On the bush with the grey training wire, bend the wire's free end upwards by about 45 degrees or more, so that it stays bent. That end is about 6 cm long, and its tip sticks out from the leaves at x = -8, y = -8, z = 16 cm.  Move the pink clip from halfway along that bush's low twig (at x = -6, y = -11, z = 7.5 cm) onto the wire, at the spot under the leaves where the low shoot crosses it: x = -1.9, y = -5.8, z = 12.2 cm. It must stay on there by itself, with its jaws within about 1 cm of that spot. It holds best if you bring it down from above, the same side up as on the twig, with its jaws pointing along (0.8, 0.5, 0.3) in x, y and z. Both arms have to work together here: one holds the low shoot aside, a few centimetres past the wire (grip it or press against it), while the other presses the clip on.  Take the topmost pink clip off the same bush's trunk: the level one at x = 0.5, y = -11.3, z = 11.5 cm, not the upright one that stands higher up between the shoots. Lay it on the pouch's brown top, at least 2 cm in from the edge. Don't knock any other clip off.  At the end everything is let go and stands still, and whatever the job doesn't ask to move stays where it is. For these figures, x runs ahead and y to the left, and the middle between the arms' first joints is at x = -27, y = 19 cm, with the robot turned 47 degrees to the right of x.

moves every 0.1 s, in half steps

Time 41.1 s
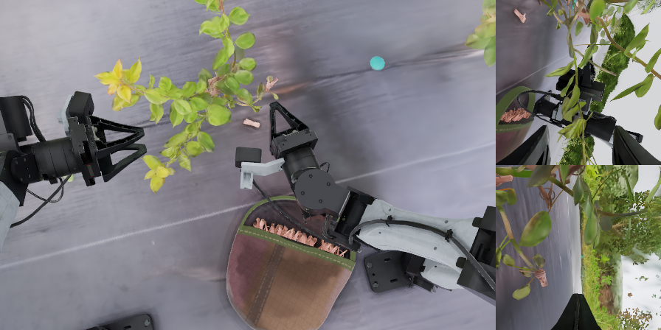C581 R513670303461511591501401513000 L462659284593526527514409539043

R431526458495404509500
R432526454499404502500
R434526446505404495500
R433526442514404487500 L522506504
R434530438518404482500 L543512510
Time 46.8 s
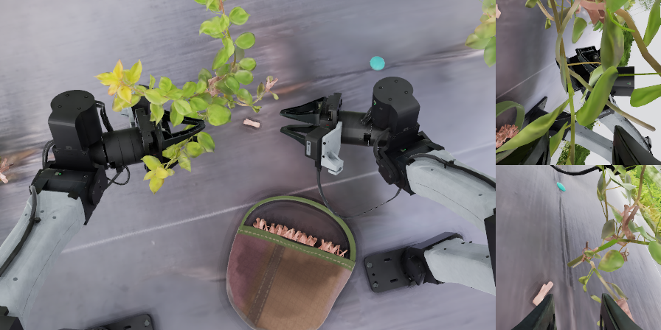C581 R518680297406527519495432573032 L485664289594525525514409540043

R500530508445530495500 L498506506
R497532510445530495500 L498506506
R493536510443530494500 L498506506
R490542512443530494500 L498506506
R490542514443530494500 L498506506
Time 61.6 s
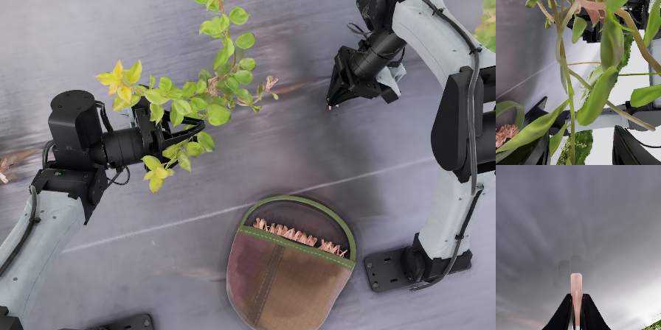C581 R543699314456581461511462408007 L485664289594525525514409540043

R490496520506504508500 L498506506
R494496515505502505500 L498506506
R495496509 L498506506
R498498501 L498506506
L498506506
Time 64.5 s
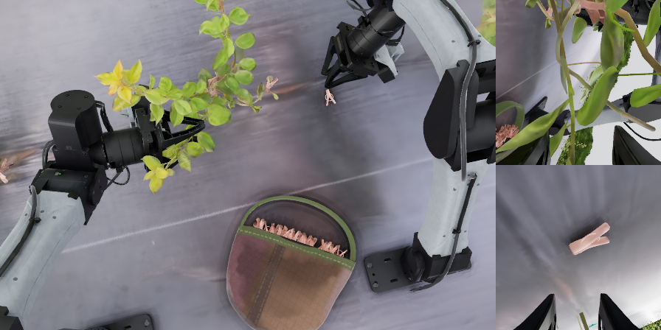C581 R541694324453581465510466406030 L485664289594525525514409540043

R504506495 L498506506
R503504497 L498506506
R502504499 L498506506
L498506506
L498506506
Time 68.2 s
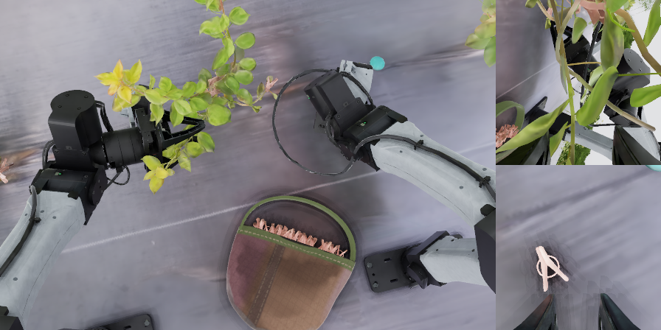C581 R547700310511586550599496486030 L485664289594525525514409540043

R483454537560460494500 L498506506
R482454534563462499500 L498506506
R481452532565464504500 L498506506
R479452529565466512500 L498506506
R475446528565470519500 L498506506
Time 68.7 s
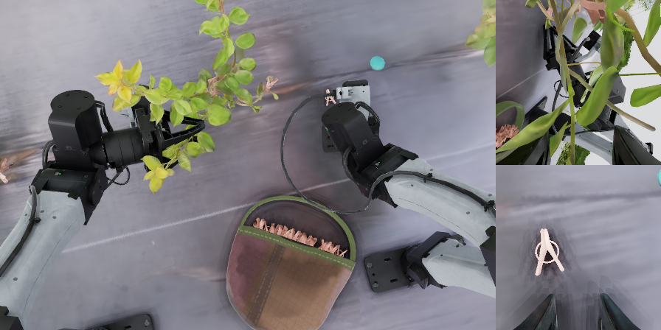C581 R549704309500573568599492509030 L485664289594525525514409540043

R472438532560476521500 L498506506
R472440527558476523500 L498506506
R473442522556476524500 L498506506
R478446519553478525500 L498506506
R479444521543486523500 L498506506
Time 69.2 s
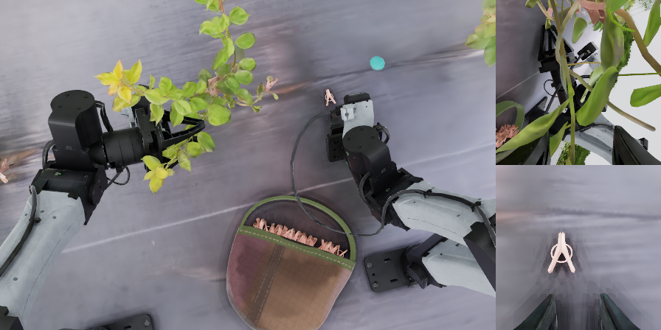C581 R548703308486558580598494521030 L485664289594525525514409540043

R479444521534490518500 L498506506
R481446517527494516500 L498506506
R487450517523498515500 L498506506
R492458512520500512500 L498506506
R495462511520500512500 L498506506
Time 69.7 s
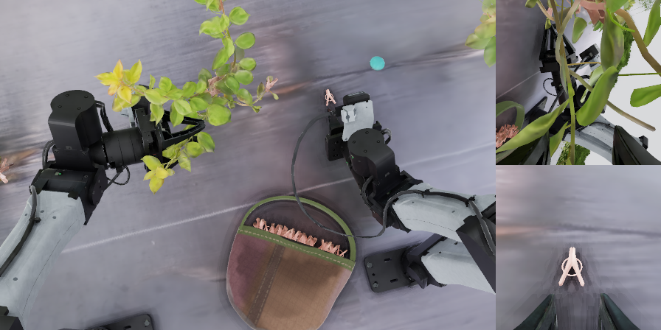C581 R546701309480552583597496526030 L485664289594525525514409540043

R495464511518502511500 L498506506
R495466511516502511500 L498506506
R492470512512502508500 L498506506
R495478509509502507500 L498506506
R498486506505502504500 L500506506
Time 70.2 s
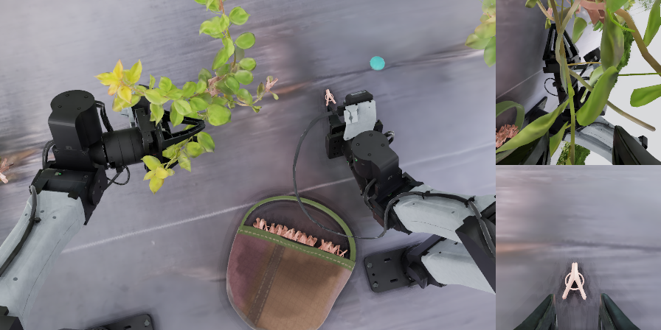C581 R545698311478546586597498525030 L485664289594525525514409540043

R501490502 L498506506
R500494500 L498506506
L498506506
L498506506
R502504501 L498506506
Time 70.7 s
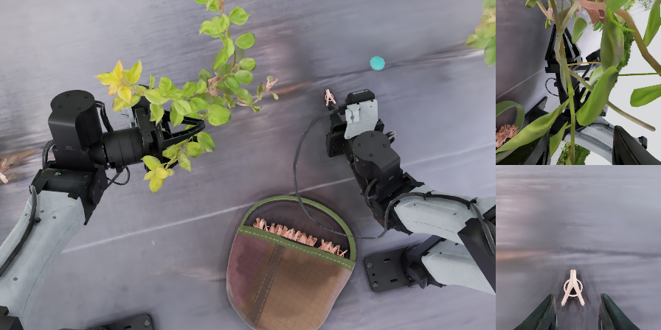C581 R546696311479544587597498524030 L485664289594525525514409540043

R500504500 L498506506
R500504500 L498506506
R499504498 L498506506
R500504500 L498506506
R500504500 L498506506
L498506506
L498506506
L498506506
R496512505 L498506506
R493518510 L498506506
R491516510 L498506506
R487506515 L498506506
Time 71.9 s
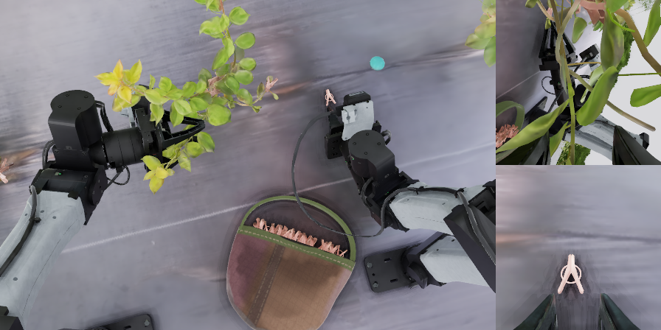C581 R546701311480548585597496525030 L485664289594525525514409540043

R486496519509498507500 L498506506
R486498521509498507500 L498506506
R486498519507498506500 L498506506
R486496519507498506500 L498506506
R488494520507498506500 L498506506
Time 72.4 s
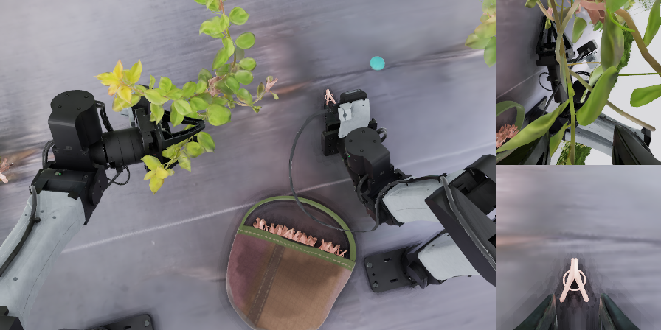C581 R544703313480547586597497524030 L485664289594525525514409540043

R489500516507496504500 L498506506
R492498512505496504500 L498506506
R493498509 L498506506
R495498505 L498506506
R495498505 L498506506
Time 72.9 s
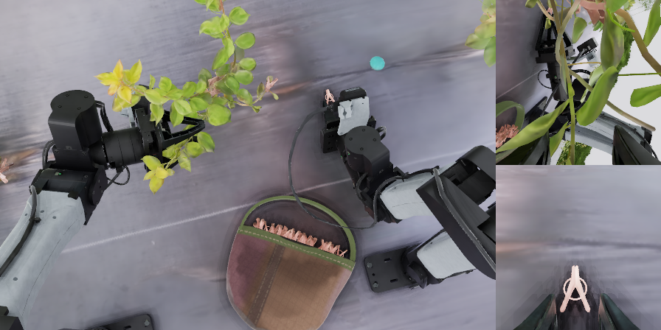C581 R544703314479545587597499524030 L485664289594525525514409540043

R495498505 L498506506
R495498505 L498506506
R495498503 L498506506
L498506506
L498506506
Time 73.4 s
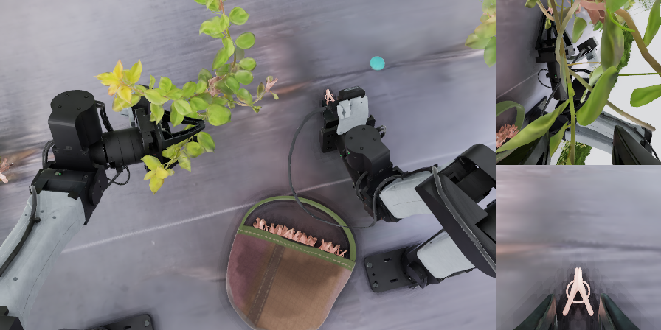C581 R543703315478545586597498526030 L485664289594525525514409540043

L498506506
L498506506
L498506506
L498506506
L498506506
R502502501500502500494 L498506506
R501504502500502500494 L498506506
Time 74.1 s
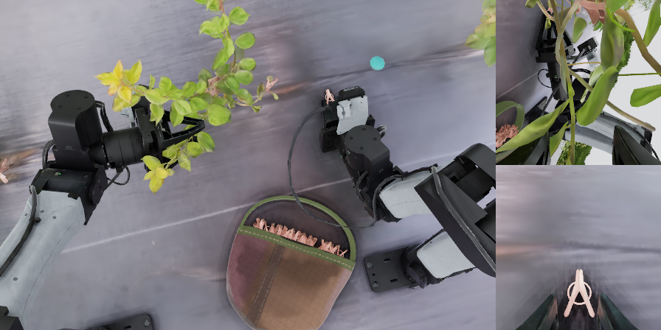C581 R543703315477545587597498526027 L485664289594525525514409540043

R501504502500502500488 L498506506
R501500502500502500488 L498506506
R502502501500502500489 L498506506
R502502501500502500491 L498506506
R502502501500502500493 L498506506
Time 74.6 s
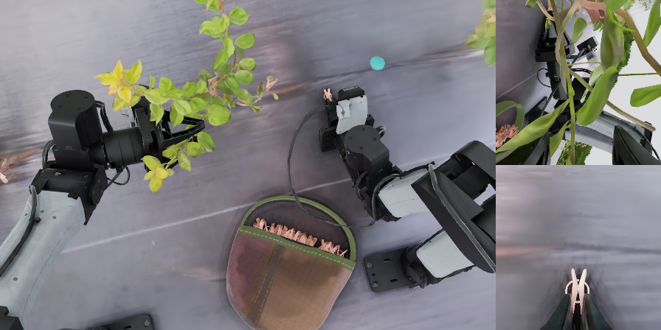C581 R543703315477544587597499526008 L485664289594525525514409540043

R502502499498502499495 L498506506
R502502499498500499495 L500506506
R502502499498500499495 L498506506
R502502499498500499495 L498506506
R502502499498500499504 L498506506
R502488499 L498506506
R502474499 L498506506
R501460498 L498506506
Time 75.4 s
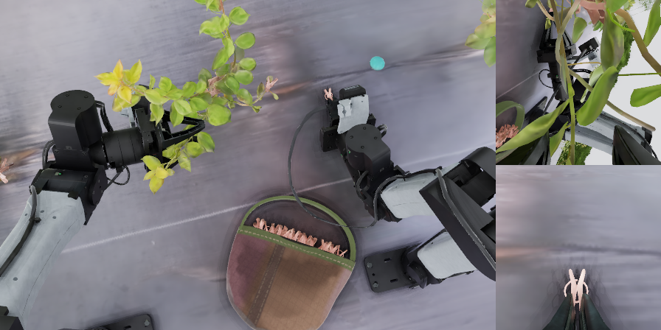C581 R543701315478544587597498526007 L485664289594525525514409540043

R498454499 L498506506
R498474499 L498506506
R501496496 L498506506
R501510496495500496500 L500506506
R501506496 L498506506
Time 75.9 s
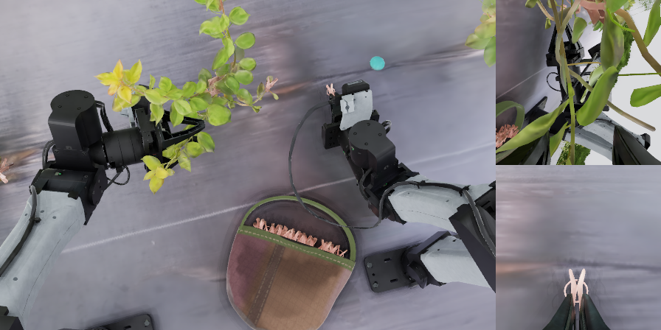C581 R543697315478545587597498526007 L485664289594525525514409540043

L498506506
L498506506
R498496501 L498506506
R498496501 L498506506
R498496501 L498506506
R498496501 L498506506
R499496502 L498506506
R499496502 L498506506
R499496502 L498506506
R498496501 L498506506
R499496502 L498506506
L498506506
L500506506
L498506506
R479474494513492491500 L498506506
R459448490524484482500 L498506506
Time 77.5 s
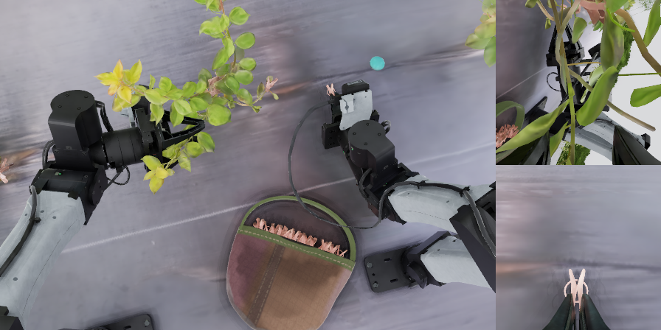C581 R542695315478544587596497527007 L485664289594525525514409540043

R444426486532478474500 L498506506
R441418489538476469500 L498506506
R449426490539476465500 L498506506
R454438487538478461500 L498506506
R461448485538478461500 L498506506
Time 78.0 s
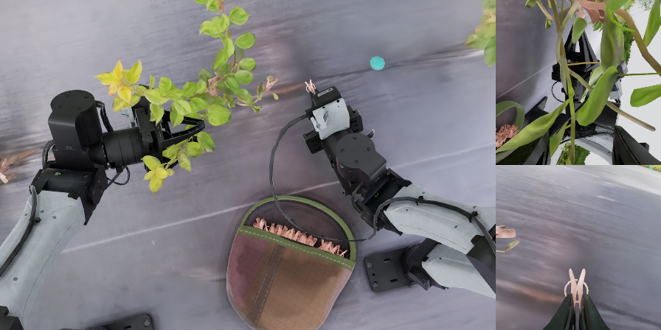C581 R531683312468529590588474539007 L485664289594525525514409540043

R463448485541476464500 L498506506
R469454485543476466500 L498506506
R474462482545474467500 L498506506
R474474476543472464500 L498506506
R473486472542470462500 L498506506
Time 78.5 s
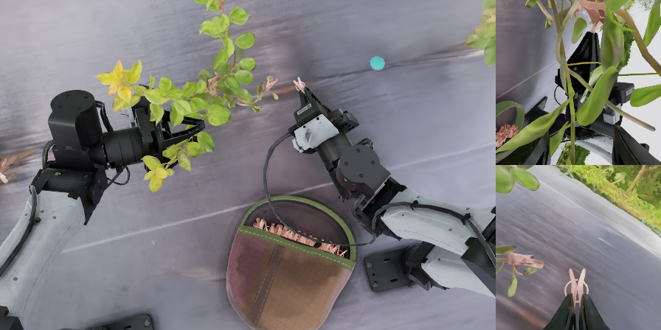C581 R526675310460514591575448541007 L485664289594525525514409540043

R469486470542468462500 L500506506
R467482468541468464500 L498506506
R468482466543466464500 L498506506
R468484466543466464500 L498506506
R468488466541466464500 L498506506
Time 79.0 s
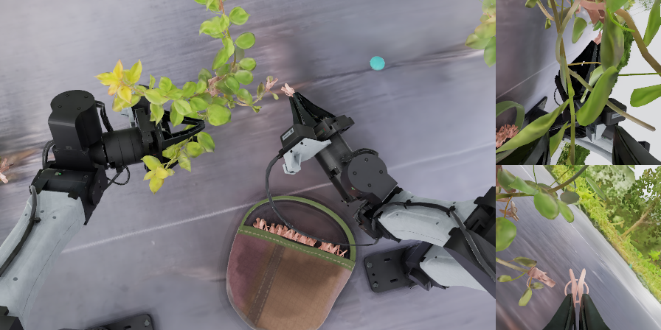C581 R522671306448503585557427538007 L485664289594525525514409540043

R468488466541466464500 L498506506
R468490466541468464500 L498506506
R469496468542468462500 L498506506
R467502470540468461500 L498506506
R466504472540468461500 L498506506
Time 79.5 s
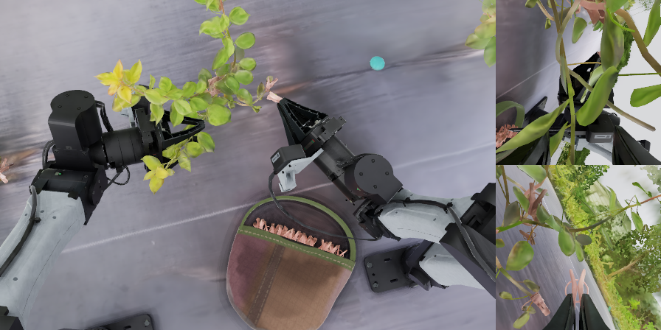C581 R516668302432496573533409525007 L485664289594525525514409540043

R461504475542468462500 L498506506
R457502477542468462500 L498506506
R454502481544468463500 L498506506
R454506481542468462500 L498506506
R455518483538468463500 L498506506
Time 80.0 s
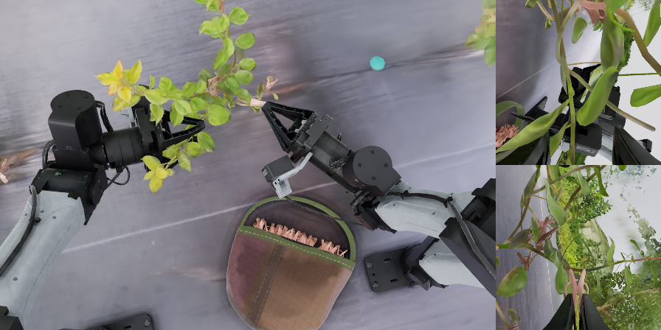C581 R509664300420492559512401503007 L485664289594525525514409540043

R461528485531472463500 L498506506
R466532486524476467500 L498506506
R477532487516482473500 L498506506
R480532490513484477500 L498506506
R480530490512484479500 L498506506
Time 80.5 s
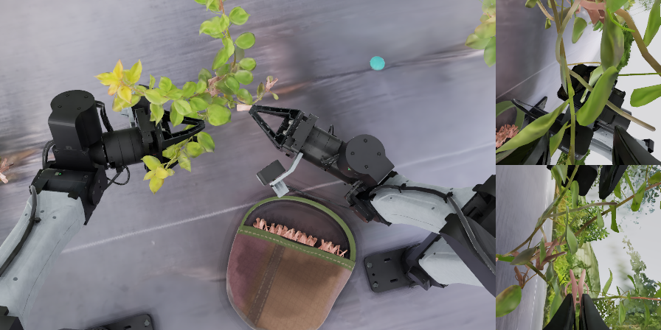C581 R504664299413495549499401489007 L485664289594525525514409540043

R477526492515484477500 L498506506
R477526493515484477500 L498506506
R483530493510486480500 L498506506
R489530495505490483500 L498506506
R495530495501494488500 L498506506
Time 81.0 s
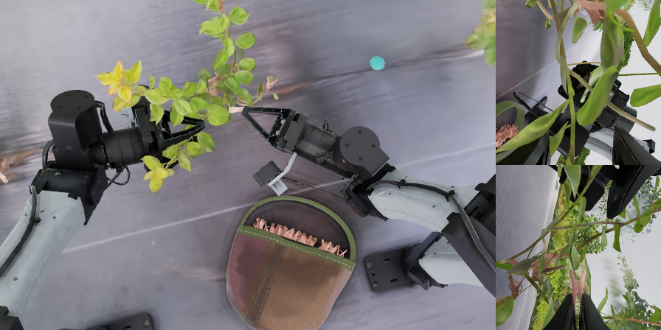C581 R501665298410498543493402480007 L485664289594525525514409540043

R495526496499496489500 L498506506
R497522497498496493500 L498506506
R497522497498496493500 L498506506
R497518497499496496500 L498506506
R499516498 L498506506
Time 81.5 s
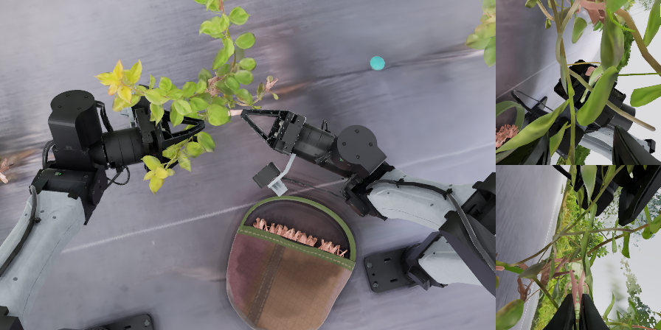C581 R501667298409501542490402480007 L485664289594525525514409540043

R500508500 L498506506
L500506506
L498506506
L498506506
L498506506
L498506506503498503495
